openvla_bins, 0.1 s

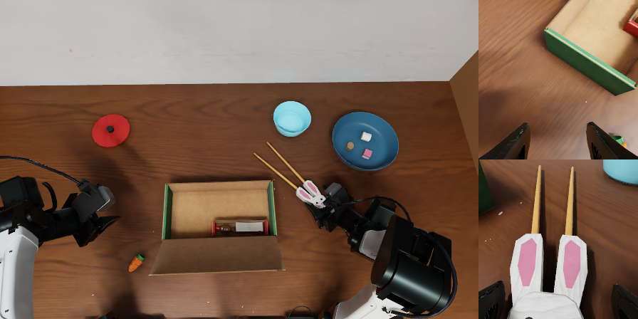R 228 112 915, -58 -47 66, 76 -61 24, 72. L -305 126 745, 51 -4 86, 61 72 -32, 39. Camera 896, 1 -41 -91

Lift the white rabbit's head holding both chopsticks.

127 126 128 134 124 129 203 128 128 128 128 128 128 110
